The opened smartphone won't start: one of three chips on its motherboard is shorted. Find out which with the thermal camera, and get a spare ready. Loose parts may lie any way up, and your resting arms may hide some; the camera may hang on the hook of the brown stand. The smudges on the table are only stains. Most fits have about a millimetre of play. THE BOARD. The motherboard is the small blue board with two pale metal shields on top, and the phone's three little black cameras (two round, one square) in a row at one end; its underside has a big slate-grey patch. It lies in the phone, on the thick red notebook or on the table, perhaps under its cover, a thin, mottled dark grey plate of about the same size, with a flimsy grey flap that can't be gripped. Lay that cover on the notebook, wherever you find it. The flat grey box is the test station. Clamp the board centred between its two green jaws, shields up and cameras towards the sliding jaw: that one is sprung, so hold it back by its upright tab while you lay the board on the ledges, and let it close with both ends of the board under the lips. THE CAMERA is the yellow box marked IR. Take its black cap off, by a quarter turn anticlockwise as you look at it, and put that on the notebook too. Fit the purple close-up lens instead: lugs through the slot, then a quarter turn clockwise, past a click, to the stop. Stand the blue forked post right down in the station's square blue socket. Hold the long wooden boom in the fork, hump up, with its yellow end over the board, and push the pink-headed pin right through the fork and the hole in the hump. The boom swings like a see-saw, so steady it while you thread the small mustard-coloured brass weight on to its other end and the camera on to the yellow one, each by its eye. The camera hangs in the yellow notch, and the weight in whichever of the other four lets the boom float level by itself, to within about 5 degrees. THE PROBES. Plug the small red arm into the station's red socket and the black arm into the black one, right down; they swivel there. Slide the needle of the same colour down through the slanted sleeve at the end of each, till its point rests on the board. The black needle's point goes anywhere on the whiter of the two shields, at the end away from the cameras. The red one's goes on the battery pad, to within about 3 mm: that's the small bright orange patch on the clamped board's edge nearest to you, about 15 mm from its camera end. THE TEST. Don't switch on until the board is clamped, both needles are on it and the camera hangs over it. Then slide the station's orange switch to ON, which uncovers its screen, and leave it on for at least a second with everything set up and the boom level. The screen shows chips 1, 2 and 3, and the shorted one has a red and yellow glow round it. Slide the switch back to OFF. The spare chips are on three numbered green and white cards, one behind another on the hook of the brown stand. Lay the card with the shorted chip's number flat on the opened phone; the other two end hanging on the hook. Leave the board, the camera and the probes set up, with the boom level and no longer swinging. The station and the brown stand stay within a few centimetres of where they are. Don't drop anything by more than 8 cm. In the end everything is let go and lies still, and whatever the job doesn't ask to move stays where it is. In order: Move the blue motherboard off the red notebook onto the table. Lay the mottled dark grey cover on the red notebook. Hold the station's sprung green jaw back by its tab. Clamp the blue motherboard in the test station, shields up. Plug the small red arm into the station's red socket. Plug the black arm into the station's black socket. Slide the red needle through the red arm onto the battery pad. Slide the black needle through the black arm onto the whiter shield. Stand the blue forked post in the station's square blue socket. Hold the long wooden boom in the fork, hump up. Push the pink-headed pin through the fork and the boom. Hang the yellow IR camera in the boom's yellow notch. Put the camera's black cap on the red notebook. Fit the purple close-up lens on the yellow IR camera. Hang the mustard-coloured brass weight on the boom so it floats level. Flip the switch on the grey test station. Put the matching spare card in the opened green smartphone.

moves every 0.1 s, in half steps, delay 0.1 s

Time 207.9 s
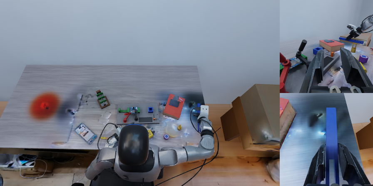C560 R598750352517569570598492484018e579695283 L495739325580482557558498419027e437732261

R449462527485470423490
R453464523490468420490
R456462524495468420490
R453462523500466422490
